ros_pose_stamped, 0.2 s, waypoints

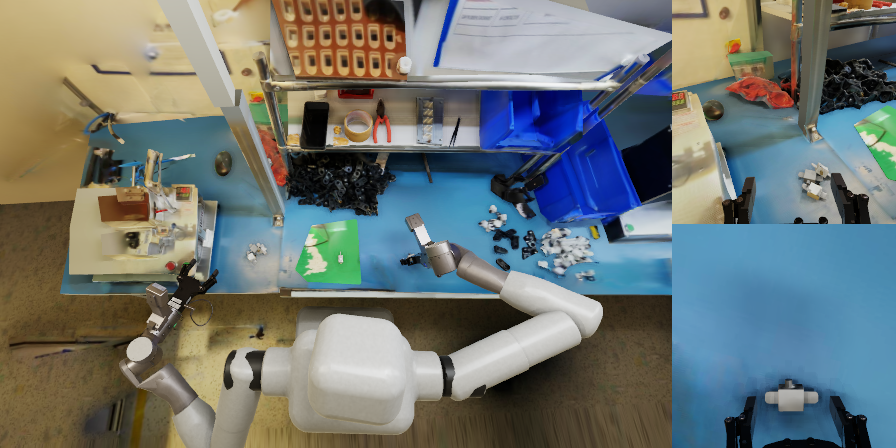R 345 -228 27, 21 9 -97, 35 -94 -1, 69. L 258 432 199, 88 -38 -27, -39 -92 2, 70. Camera 72 30 1203, 32 1 -95, 3 -100 -1
right_pose: {position: {x: 0.3452, y: -0.2276, z: 0.0267}, orientation: {x: -0.977, y: -0.178, z: -0.112, w: 0.027}}
right_gripper: {position: 0.0691}
left_pose: {position: {x: 0.2584, y: 0.4322, z: 0.1987}, orientation: {x: 0.781, y: -0.152, z: 0.592, w: 0.130}}
left_gripper: {position: 0.0702}

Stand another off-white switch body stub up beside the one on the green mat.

right_pose: {position: {x: 0.3496, y: -0.2234, z: 0.0142}, orientation: {x: -0.981, y: -0.179, z: -0.077, w: 0.019}}
right_gripper: {position: 0.0701}
